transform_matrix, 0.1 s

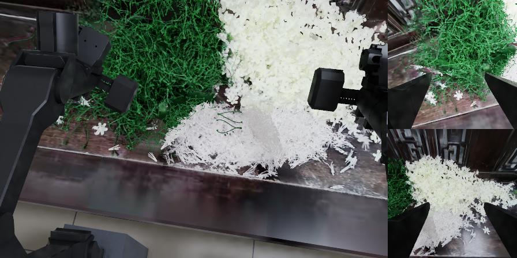R 353 -229 282, 77 0 -64, 1 -100 1, 86. L 345 243 200, 60 -1 -80, -27 -94 -19, 86. Camera 2 1 817, 38 6 -92, 15 -99 0
right matrix: 0.643 0.011 0.765 0.353 0.013 -1.000 0.003 -0.229 0.765 0.008 -0.644 0.282; gripper: 0.086
left matrix: 0.752 -0.274 0.600 0.345 -0.334 -0.943 -0.013 0.243 0.569 -0.191 -0.800 0.200; gripper: 0.086

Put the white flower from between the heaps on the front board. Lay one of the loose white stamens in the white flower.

right matrix: 0.642 0.011 0.766 0.353 0.013 -1.000 0.003 -0.229 0.766 0.008 -0.643 0.282
left matrix: 0.738 -0.465 0.489 0.331 -0.516 -0.856 -0.036 0.244 0.435 -0.226 -0.872 0.157
